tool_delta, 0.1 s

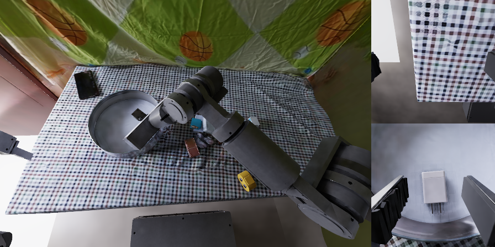R -117 483 234, -40 87 29, 58 0 82, 47. L -492 476 119, -1 100 -2, 100 1 7, 96. Camera 580, 7 88 47, 100 -7 0

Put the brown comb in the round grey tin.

R506501491500500500488
